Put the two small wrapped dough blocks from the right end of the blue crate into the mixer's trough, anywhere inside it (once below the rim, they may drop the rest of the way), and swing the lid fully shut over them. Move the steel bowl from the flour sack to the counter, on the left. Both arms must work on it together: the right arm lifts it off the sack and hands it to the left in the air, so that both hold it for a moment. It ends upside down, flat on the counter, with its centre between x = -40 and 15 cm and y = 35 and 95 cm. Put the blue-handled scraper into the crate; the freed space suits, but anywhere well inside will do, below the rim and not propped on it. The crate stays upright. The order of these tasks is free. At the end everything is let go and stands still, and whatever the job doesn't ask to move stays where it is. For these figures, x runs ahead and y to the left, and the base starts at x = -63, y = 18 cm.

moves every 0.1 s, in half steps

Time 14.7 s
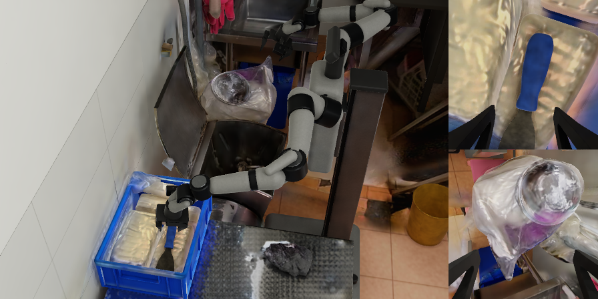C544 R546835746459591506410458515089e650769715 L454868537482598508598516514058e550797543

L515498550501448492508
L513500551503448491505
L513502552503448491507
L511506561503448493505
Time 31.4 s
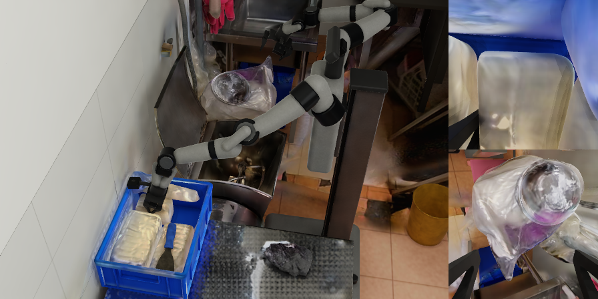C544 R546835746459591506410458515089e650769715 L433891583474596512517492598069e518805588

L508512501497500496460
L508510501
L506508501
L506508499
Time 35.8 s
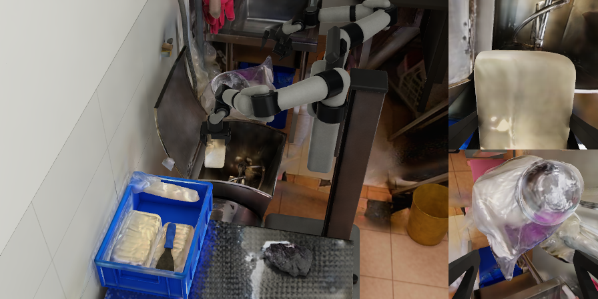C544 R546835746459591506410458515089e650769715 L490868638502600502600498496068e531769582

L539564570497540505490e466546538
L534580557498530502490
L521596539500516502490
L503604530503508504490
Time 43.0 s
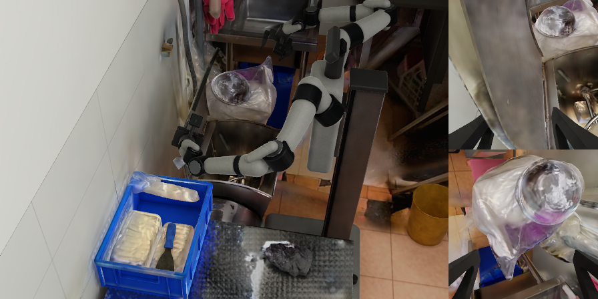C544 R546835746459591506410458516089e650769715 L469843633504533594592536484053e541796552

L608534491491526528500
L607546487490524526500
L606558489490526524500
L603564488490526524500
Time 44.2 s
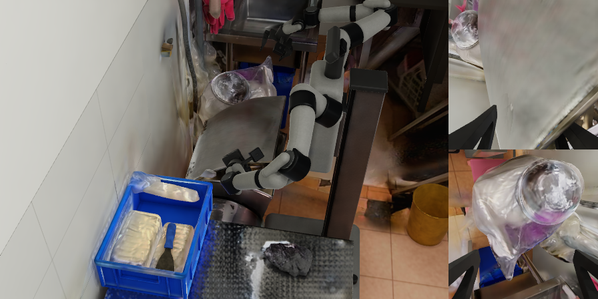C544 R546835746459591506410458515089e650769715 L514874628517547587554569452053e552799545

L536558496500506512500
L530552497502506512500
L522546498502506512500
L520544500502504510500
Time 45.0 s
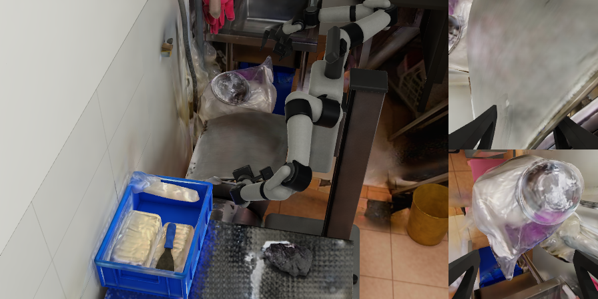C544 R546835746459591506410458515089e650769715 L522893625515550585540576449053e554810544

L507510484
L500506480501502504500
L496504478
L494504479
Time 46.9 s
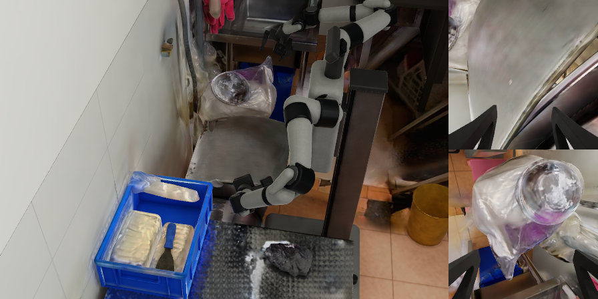C544 R546835746459591506410458515089e650769715 L522895616515549586538577449053e556811542

L498466490
L494448487496500503500
L492440489
L487438498485504507500
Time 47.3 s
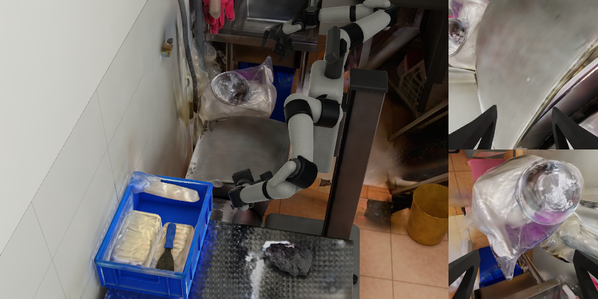C544 R546835746459591506410458515089e650769715 L521885614515552584536576446053e557801541

L481442507474508513500
L470440526465512520500
L463444533458514524500
L470448536460514523506
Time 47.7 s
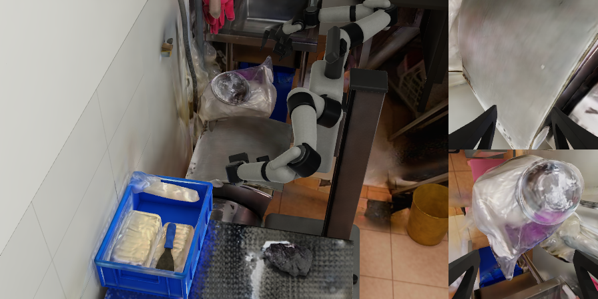C544 R546835746459591506410458515089e650769715 L515874618513574566520563425054e558790541

L473454531465514520506
L483470521474510513505
L485476519483506509500
L495486515493502505500
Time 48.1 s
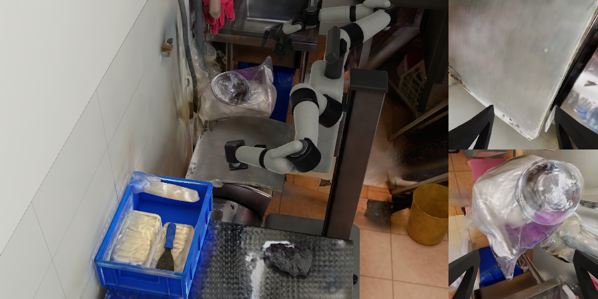C544 R546835746459591506410458515089e650769715 L512870621509585552511551414059e557786542

L500492510
L501498504
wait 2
B501494500
B501489500
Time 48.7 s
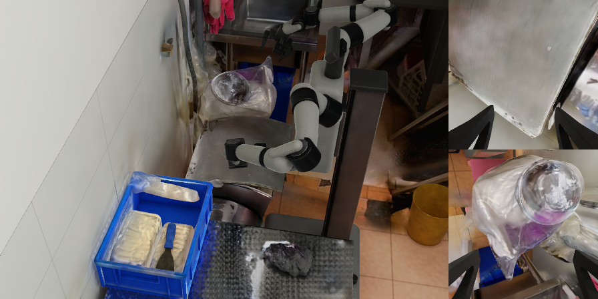C544 R546835746459591506410458515089e650769716 L512868622508586551510550414059e557785542

B501484499
B500481499
B499481500
B499480500
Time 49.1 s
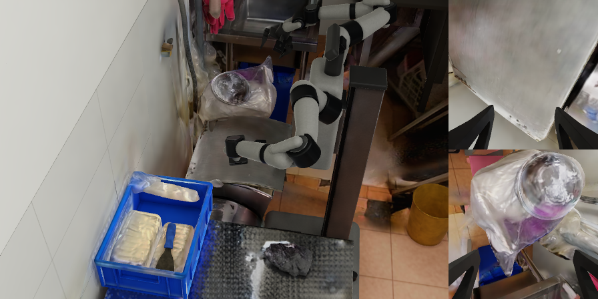C544 R547835751459591506410458515089e651769720 L512868627508586551510550414059e558785547

B499481500
B499480500
B499480500
B499480500
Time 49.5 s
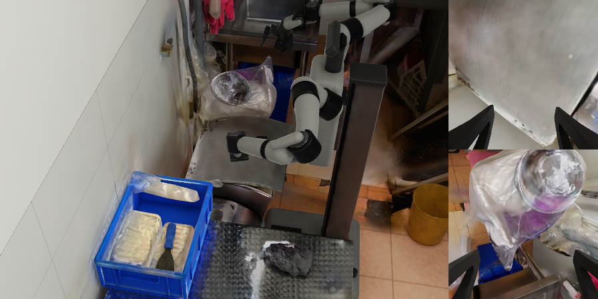C544 R548835755459591506410458515089e652769724 L513868631508586551510550414059e559785551

B499480500
B499481500
B499481500
B499481500
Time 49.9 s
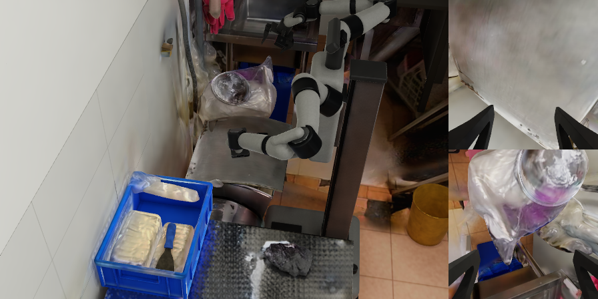C544 R549835761459591506410458515089e653769730 L514868637508586551510550414059e560785557

B499480500
B499480500
B499480500
B499480500
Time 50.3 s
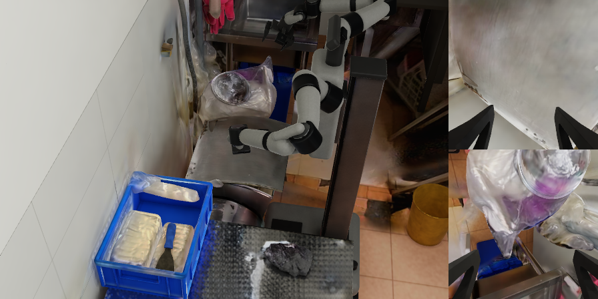C544 R550835766459591506410458515089e654769735 L515868642508586551510550414059e561785561

B499480500
B499481500
B499481500
B499481500
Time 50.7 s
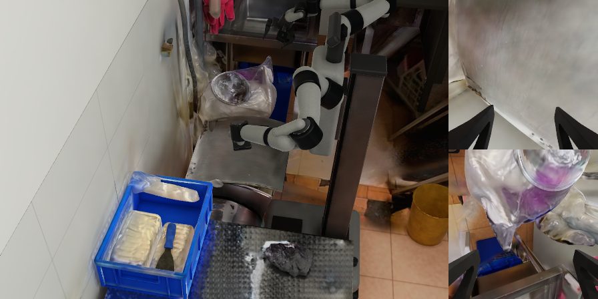C544 R551835770459591506410458515089e655769739 L516868646508586551510550414059e562785566

B499480499
B499480499
B499480500
B499480500
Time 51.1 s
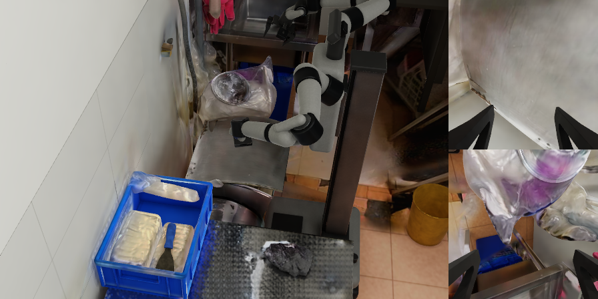C544 R552835776459591506410458515089e656769744 L517868651508586551510550414059e563785571

B499481500
B499481500
B499481500
B499480499
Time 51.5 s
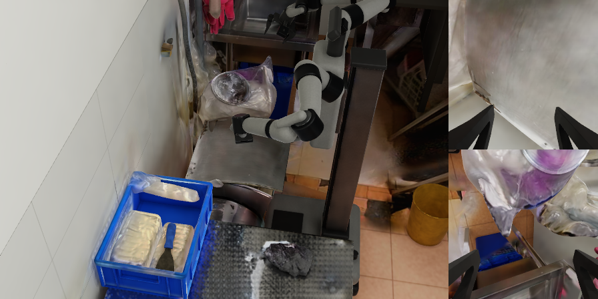C544 R553835780459591506410458515089e657769749 L518868656508586551510550414059e564785576

B499480499
B499480500
B499480500
B499480500
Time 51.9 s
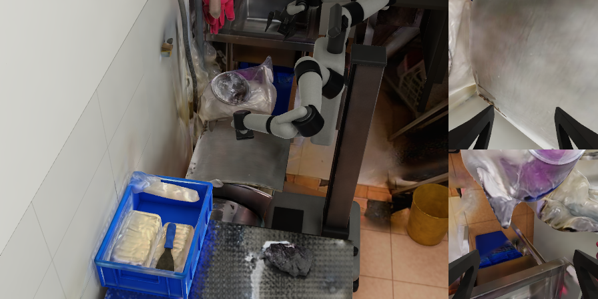C544 R554835785459591506410458516089e658769754 L519868661508586551510550414059e565785581

B499480500
B499481500
B499481499
B499481499
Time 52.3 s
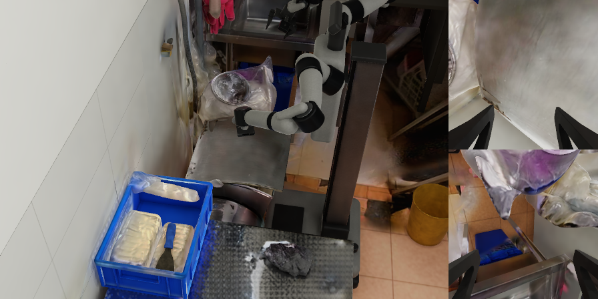C544 R555835790459591506410458516089e659769759 L520868666508586551510550414059e566785586

B499481500
B499480500
B499480500
B499480500
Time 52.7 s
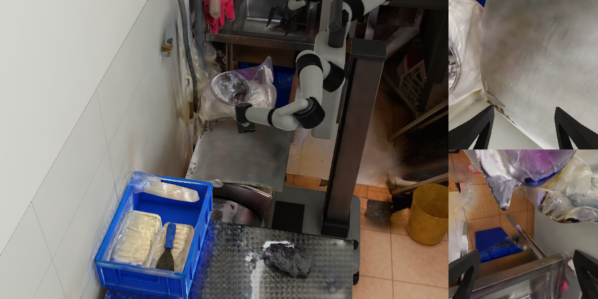C544 R556835795459591506410458516089e660769764 L521868671508586551510550414059e567785591

B499480499
B499480500
B499481500
B499481500
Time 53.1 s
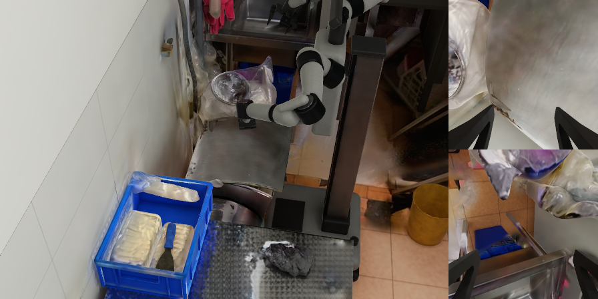C544 R557835800459591506410458516089e661769769 L522868676508586551510550414059e568785596

B499481499
B499480499
B499485500
B499490500
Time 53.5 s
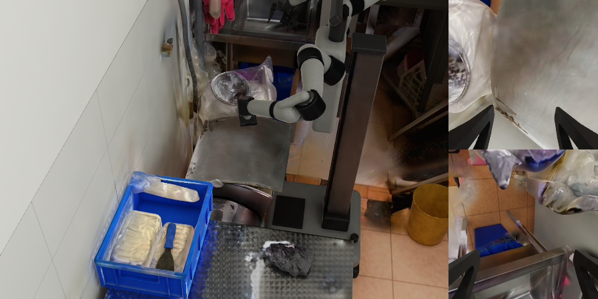C544 R558835805459591506410458516089e662769773 L523868681508586551510550414059e568785600

B499495500
hold
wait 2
R495504495496506499500 L499502506501496496500
R490506490491512497500 L496504511503494493500
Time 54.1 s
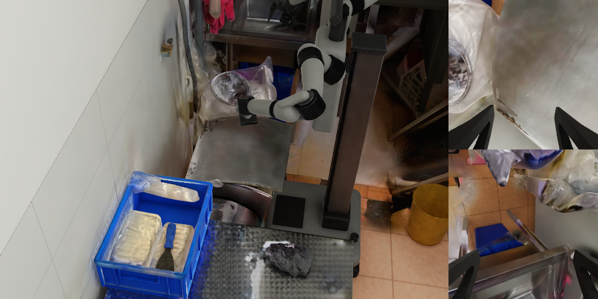C544 R558835806459591507411458517089e662768774 L523868682509585551511550414059e568786601

R478514480482520493500 L491508518504488489500
R470518467476524488500 L485512519505484485500
R462524460469528485500 L485514527507480482500
R457528455465532484500 L485518531509478480500
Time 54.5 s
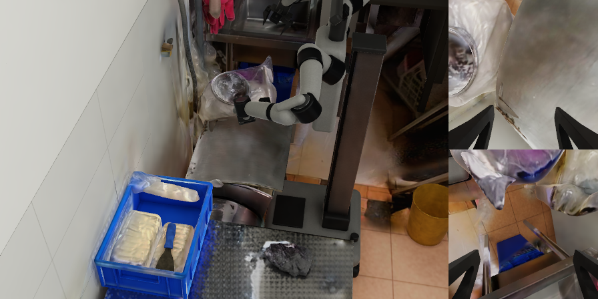C544 R552837801464593499414467539089e655766781 L520869686510582556524552418059e566790602

R455532455463536484500 L484518537510474476495
R452530462465538484500 L480520538510472474495
R452528462465536484500 L481520542510472474495
R452528460465536484500 L481522542510472474500
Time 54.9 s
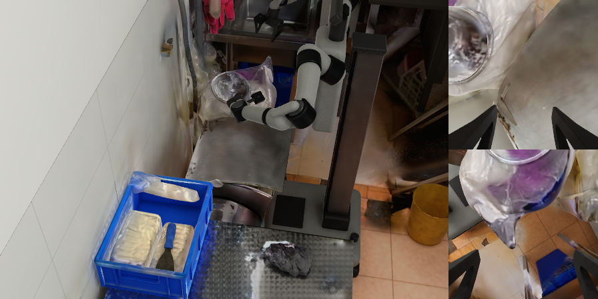C544 R542843792473594480428494569089e637763791 L515872695512576564550551431053e562798604

R454530460465538484500 L481520542511472474500
R454532461467536484500 L481520542511472474500
R454532461467536484500 L481522542510470474495
R456532461465538484500 L483522542510470474495
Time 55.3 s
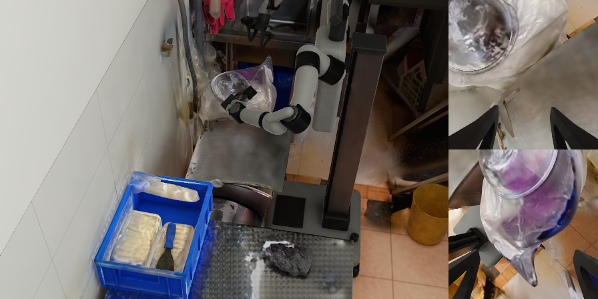C544 R533847784475590463450520584089e621764797 L511875704510569572572545447048e559806606

R456532461465538484500 L481520542511472474495
R457532463465538484500 L479520542512472476500
R456532461465538484500 L479518540510472478500
R456532461464538482500 L480516536511474480500
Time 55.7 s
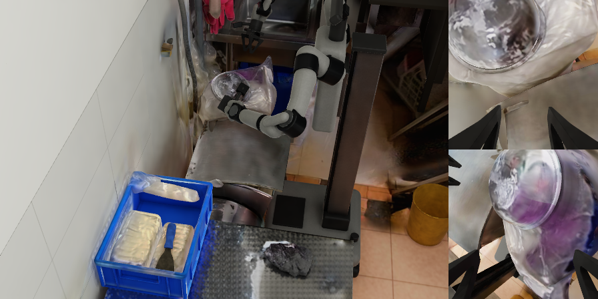C544 R523852776471581448477546586089e610768800 L507878712507562578587535465045e556813610

R461530466469534483500 L483514529509478482500
R466526472473530487500 L486514525507482482500
R478520478480522491500 L487510519506486487500
R481514487487516494500 L486508515504488491500
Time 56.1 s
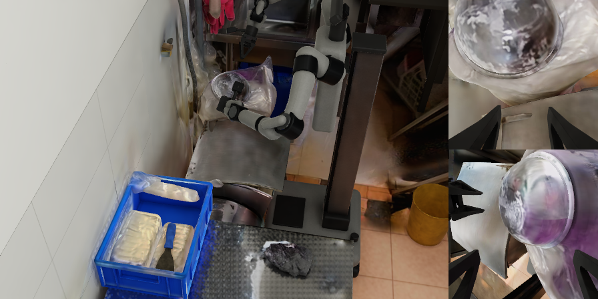C544 R518856771468574440497562578089e602772801 L506880717505558582593526476045e555817612

R489508496495508497500 L489506506501492496500
R494506501 L494504501
L493504497
L495502497
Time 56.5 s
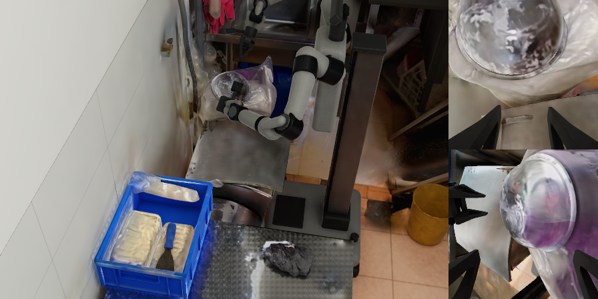C544 R517856770467573440499563578089e601773801 L505880718504557582594525477045e555818613

L495502497
L495502497
L495502497
L498504498
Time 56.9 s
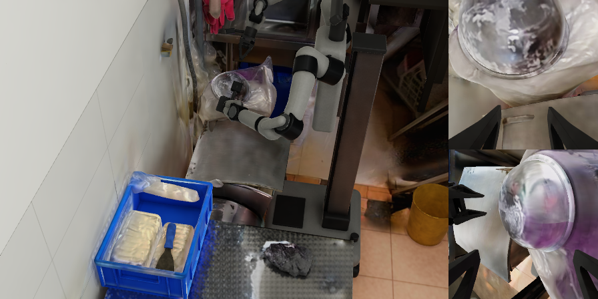C544 R517856770467573440499563578089e601773801 L505880718504557582594525478045e555818613

hold
hold
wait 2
R495516495 L501506514
R491532494504500497500 L503512528
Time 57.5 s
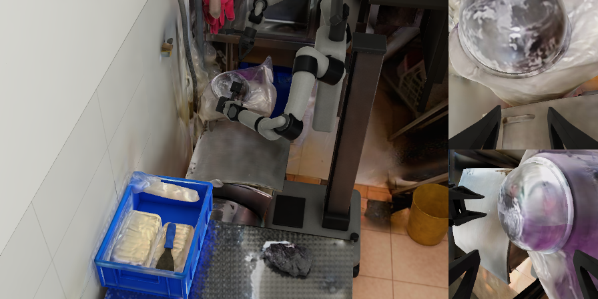C544 R516858770467574441499562578089e600774802 L504881719503557582595525479045e554820613

R488548488507500495500 L508520545
R485554484507502495500 L510526553502500500500
R487550484505502495500 L513524548
R494546487505500495500 L511518539
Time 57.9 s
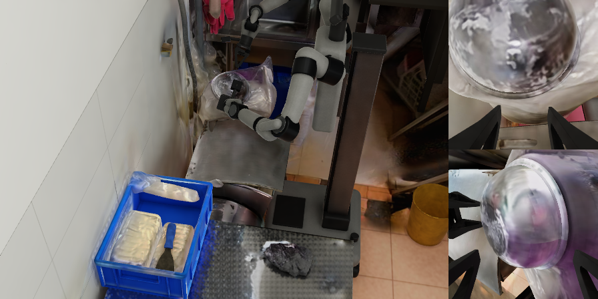C544 R512867768467577445502558581089e594778802 L505885727503556583595525480045e552826618

R497536492 L507512525
R497530494 L506512519
R500528498 L507512517
R500528498 L507510517
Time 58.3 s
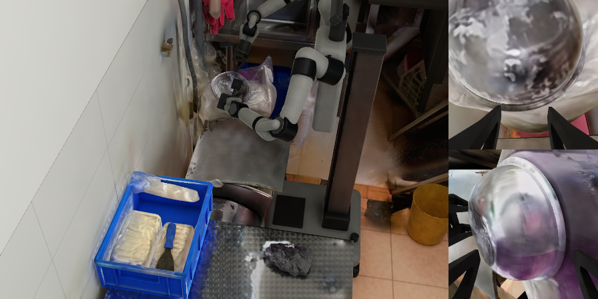C544 R510872767468578446503558581089e591781802 L505886731503556583595525480045e552828621

R499520496 L506506513
R501512492 L505504505
R500508490 L504506501
R500506488 L504504501
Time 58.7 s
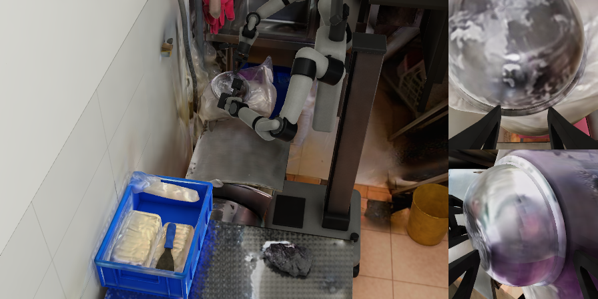C544 R510874766468578446503558582089e590783801 L505887732503556583595525480045e551829622

R499506486 L504504501
R499506484 L504504501
R501506482 L504504501
R500504480 L504504501
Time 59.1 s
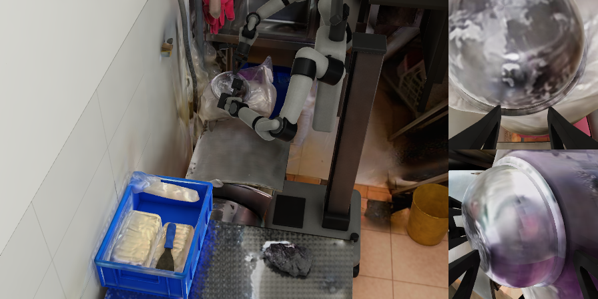C544 R510874766467579448504557582089e590783801 L505887732502556583595525480045e551829622

R502500477496496501500 L505502503
R502496475494496501500 L505502503
R504492475488494502500 L505500503
R506486475482494503500 L505502503
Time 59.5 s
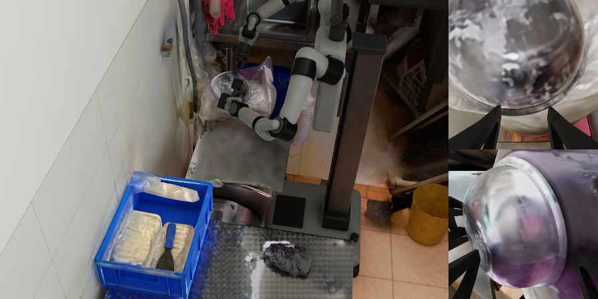C544 R509874766467578447504557582089e590783801 L505887732502556583595526480045e551829622

R508482476472490505500 L504500501
R511482484469488506500 L505500503
R513482492464490504500 L505500503
R512482498465490506500
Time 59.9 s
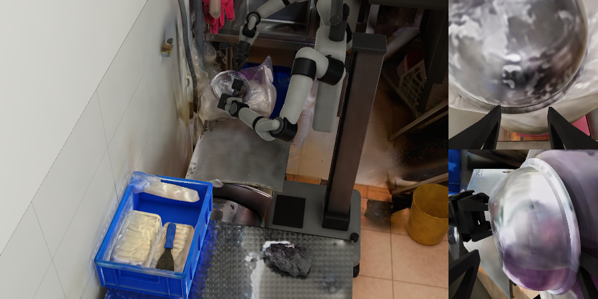C544 R510869763468562428495574567089e591784802 L505887732502557582595525480045e551829622

R510484500463490507500
R512486500463490507500
R512490498466490504500
R510492498472490503500
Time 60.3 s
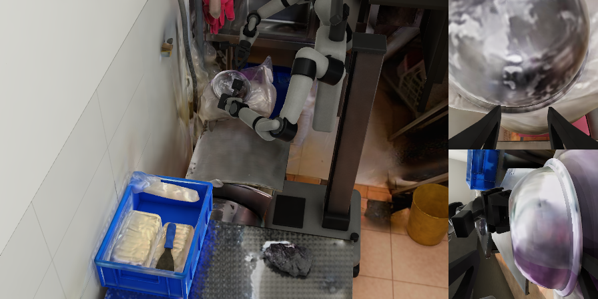C544 R511867764470542414488587547089e590788803 L506888732502557582595525480045e552829622

R505496495484494503500
R505498493494496501500
R505496493
R505496493
R505496493
R505496493
